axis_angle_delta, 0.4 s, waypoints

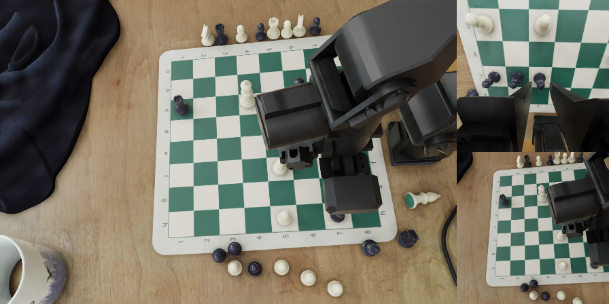R 120 26 43, 0 0 -100, 3 -100 0, 24. Camera 221 204 563, 9 -35 -93, -99 1 -10

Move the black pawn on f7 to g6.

position: 0.0 0.0 -0.8; rotation: -0.99 0.00 -0.13 0.6; gripper: 2.5
